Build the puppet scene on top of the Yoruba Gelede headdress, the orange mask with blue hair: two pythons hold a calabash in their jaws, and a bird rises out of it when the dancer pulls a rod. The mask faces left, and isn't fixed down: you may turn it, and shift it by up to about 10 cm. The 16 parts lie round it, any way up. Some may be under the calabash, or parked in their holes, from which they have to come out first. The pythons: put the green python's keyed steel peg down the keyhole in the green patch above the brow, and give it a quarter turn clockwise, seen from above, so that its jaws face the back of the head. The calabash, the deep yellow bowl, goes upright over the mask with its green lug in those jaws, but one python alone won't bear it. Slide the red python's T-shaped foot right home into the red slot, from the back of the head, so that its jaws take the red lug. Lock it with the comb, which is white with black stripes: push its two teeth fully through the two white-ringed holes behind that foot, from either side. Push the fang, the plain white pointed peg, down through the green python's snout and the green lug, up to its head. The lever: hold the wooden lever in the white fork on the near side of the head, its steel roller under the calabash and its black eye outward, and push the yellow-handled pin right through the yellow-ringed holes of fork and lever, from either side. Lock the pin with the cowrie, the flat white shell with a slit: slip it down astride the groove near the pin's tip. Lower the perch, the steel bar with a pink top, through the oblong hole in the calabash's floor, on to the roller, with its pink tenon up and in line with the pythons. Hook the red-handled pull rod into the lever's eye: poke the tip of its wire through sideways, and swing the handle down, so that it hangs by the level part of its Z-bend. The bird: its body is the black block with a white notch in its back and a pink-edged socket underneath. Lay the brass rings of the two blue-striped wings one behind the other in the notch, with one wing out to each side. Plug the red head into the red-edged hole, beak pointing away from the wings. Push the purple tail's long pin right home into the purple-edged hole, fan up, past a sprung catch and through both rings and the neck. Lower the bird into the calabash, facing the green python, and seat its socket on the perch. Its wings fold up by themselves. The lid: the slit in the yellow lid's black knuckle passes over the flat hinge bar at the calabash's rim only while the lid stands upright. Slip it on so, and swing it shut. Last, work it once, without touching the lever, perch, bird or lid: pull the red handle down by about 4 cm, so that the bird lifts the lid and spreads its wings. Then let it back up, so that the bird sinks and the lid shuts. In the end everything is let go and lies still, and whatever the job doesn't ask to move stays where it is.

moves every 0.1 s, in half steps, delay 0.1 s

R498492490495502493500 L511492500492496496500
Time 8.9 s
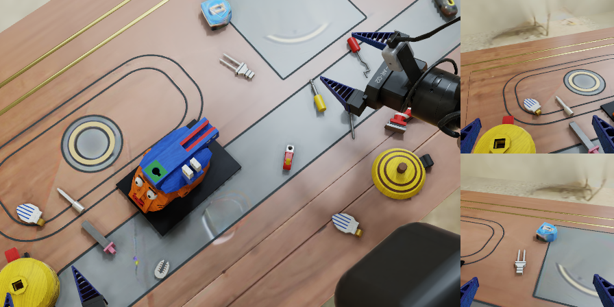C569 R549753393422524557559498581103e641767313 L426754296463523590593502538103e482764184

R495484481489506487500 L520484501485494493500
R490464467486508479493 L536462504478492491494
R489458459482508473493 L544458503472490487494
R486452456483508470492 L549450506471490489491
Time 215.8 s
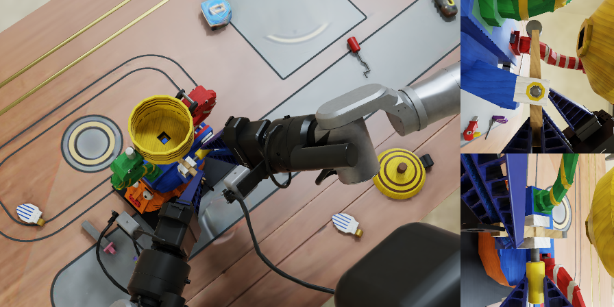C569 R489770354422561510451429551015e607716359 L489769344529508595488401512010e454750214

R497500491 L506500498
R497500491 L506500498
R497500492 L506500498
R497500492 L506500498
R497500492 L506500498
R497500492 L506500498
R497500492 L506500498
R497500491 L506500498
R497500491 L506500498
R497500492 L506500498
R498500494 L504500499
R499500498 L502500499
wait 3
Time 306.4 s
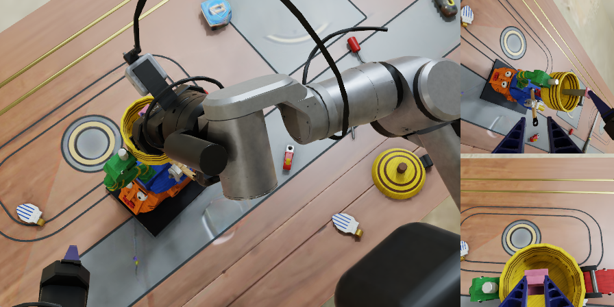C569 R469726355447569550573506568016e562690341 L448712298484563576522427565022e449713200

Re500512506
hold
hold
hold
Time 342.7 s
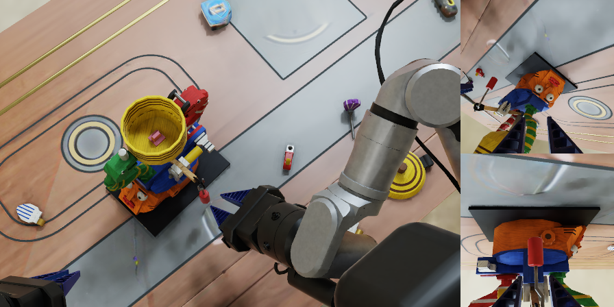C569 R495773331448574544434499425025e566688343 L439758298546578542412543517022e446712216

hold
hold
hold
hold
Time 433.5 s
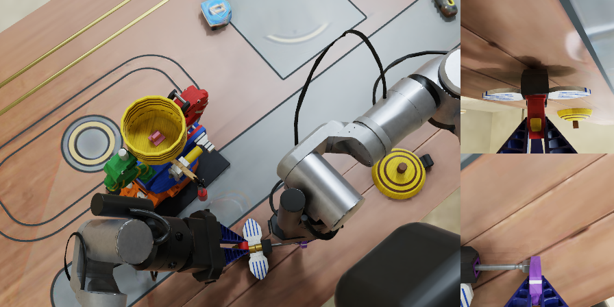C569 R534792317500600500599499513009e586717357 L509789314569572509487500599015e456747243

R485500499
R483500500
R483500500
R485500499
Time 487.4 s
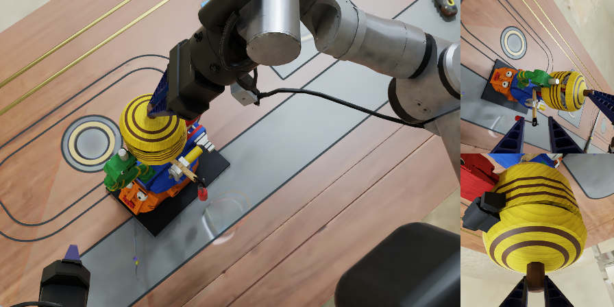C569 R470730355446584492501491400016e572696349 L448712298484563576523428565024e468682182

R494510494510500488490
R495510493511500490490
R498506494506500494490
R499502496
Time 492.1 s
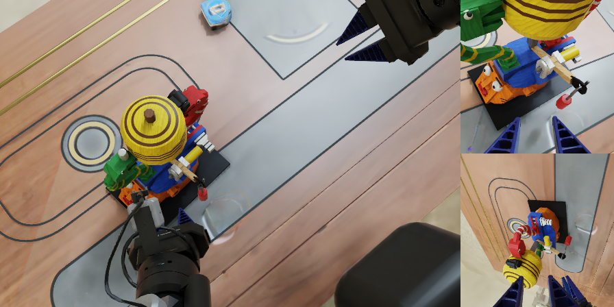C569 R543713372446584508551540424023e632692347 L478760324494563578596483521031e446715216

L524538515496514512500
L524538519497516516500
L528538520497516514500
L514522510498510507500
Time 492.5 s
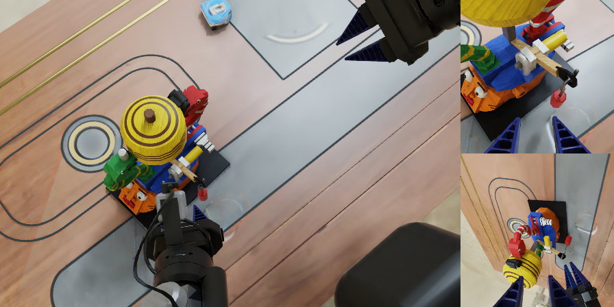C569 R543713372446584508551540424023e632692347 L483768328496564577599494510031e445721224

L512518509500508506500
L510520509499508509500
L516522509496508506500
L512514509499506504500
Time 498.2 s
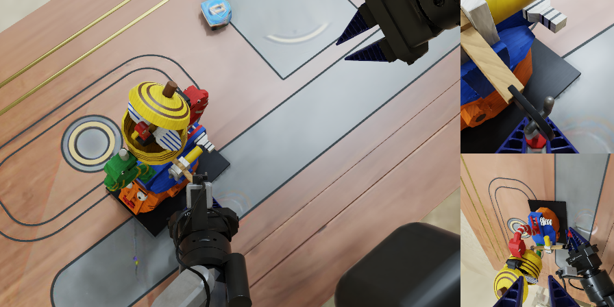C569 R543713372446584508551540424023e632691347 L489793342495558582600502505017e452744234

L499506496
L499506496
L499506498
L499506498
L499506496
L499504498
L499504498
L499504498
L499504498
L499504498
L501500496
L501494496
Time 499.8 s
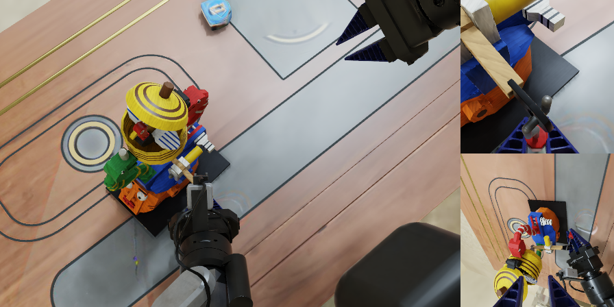C569 R543713372446584508551540424023e632691347 L489791340495559581600501505016e452743234

L499472503
L497472503
L496472506
L496474506
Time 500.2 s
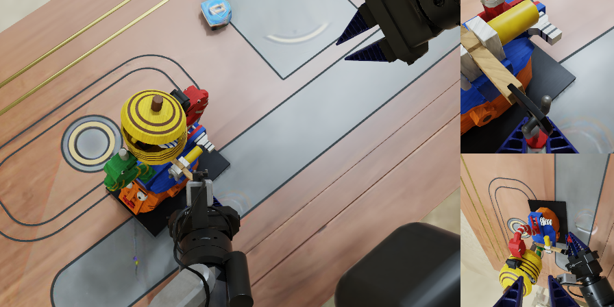C569 R543713372446584508551540424023e632691347 L489787341495559581600501505016e451740235

L493480505
L493482505
L494488502
L496492501
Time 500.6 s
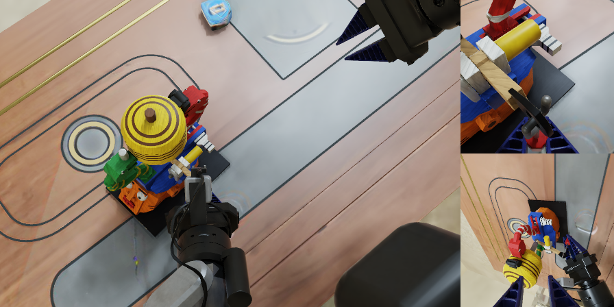C569 R543713372446584508551540424023e632691347 L489784341495558581600501505016e450738236

R500500500500500500540 L496496501503500501517
R500500500500500500540 L496496501503500501517
R500500500500500500539 L498498501500500500515
R500500500500500500519 L498496501
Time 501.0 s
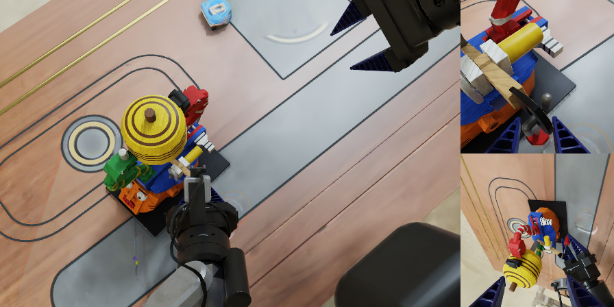C569 R543713372446584508551540424062e632691347 L488783341495558581600501505031e450738235

R500500500500500500507 L499494503
L497494503
L499494503
L499494503
L499490496
L500484489
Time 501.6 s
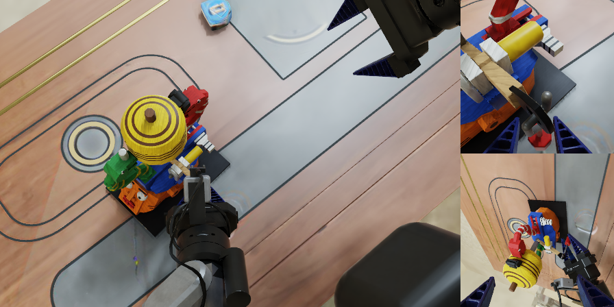C569 R543713372446584508551540424074e632691347 L488783341495559581600501505033e450738235

L501472472
L502464459
L503474473e494496479
L504476477503500501522e498498482
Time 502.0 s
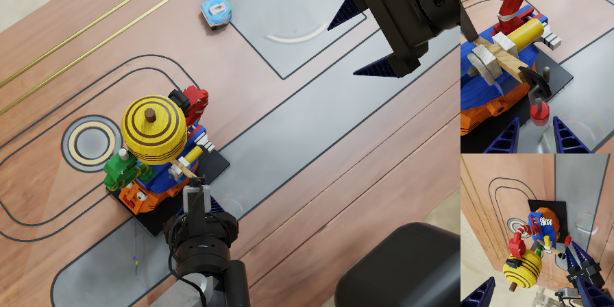C569 R543713372446584508551540424074e632691347 L488779335495558581600502505033e448735231

L503476473502500499522
L502474471502500499513
L501484485
L502486487500500500521
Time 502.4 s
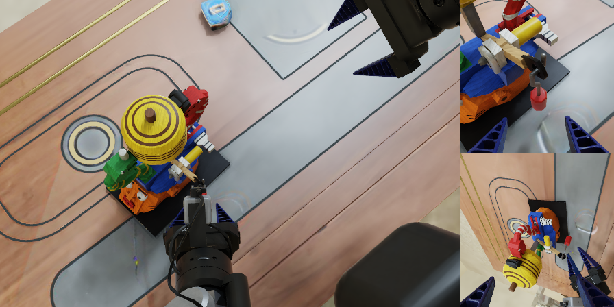C569 R543713372446584508551540424074e632691347 L489775330495558581600501505054e448733228

L499484485500500500521
L500482487503500501512
L501484491
L501486491
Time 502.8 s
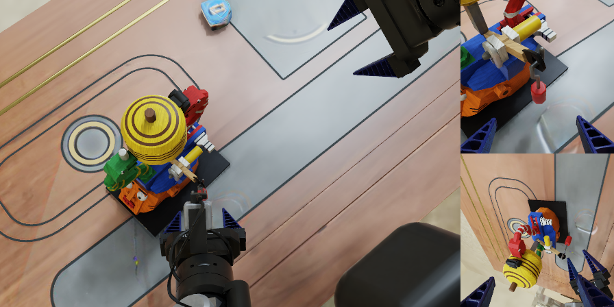C569 R543713372446584508551540424074e632691347 L489774328495559581600501505075e447731226

L500486489
L500488489
L499490492
Re504494494 L499492496
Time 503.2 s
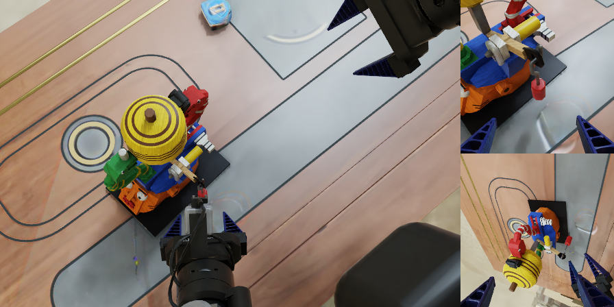C569 R543713372446584508551540424074e632691347 L489772325495558581600501505075e447730224

Re504494494 L500494500
L500494500
L501494502
L499494503
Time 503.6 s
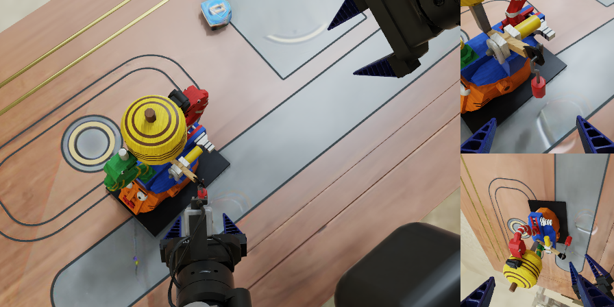C569 R543713372446584508551540424074e633690346 L489772325495558581600501505075e447730224

L499496503
L499494503
L499494503
L499494503
L499494503
L499494503
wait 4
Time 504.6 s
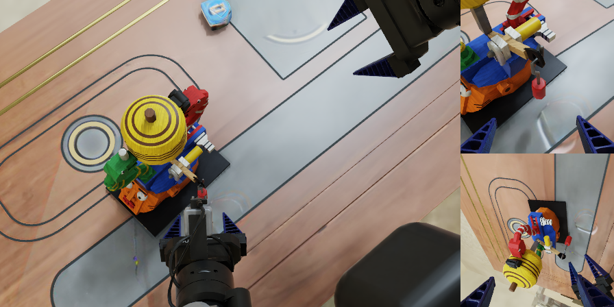C569 R543713372446584508551540424074e633690346 L489771325495558581600501505075e447729224

hold
hold
hold
hold
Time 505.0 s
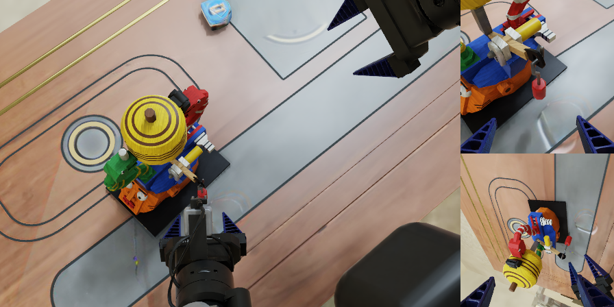C569 R543713372446584508551540424074e633690346 L489771325495558581600501505075e447729224

hold
hold
hold
hold
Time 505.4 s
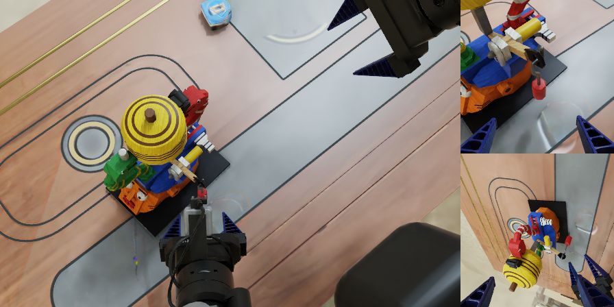C569 R543713372446584508551540424074e633690346 L489771325495558581600501505075e447729224

done
